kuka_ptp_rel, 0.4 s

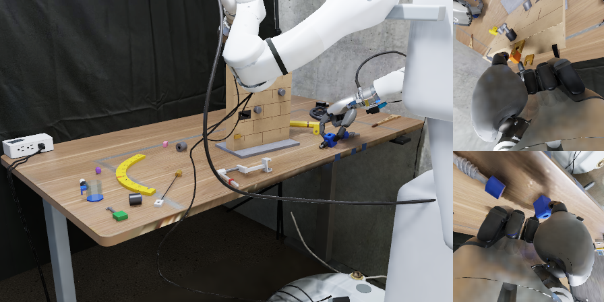R joints -91 -63 -15 -139 -35 -30 10, 345 -160 31, 2 8 -100, -99 12 -1, 30, tips -80 -144 223, -78 -183 224, -38 -138 130, -17 -140 127, 0 -149 119. L joints 22 47 28 -129 10 38 -49, 520 43 317, -20 -45 -87, 98 -8 -19, 29, tips -56 151 219, -56 189 220, -22 149 125, -2 151 121, 15 158 110. Camera -520 1135 496, 69 -64 -32, -68 -73 0

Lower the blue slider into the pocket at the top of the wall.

R: PTP_REL {A1 -0.84, A2 -1.02, A3 1.82, A4 -2.30, A5 0.73, A6 -1.56, A7 1.52}
R: GRIP(0.0)
R: SET_thumb({thumb_x 0.9, thumb_y -1.4, thumb_z -0.4})
L: PTP_REL {A1 -2.03, A2 -0.52, A3 0.32, A4 0.82, A5 -0.11, A6 0.53, A7 -1.29}
L: GRIP(32.3)
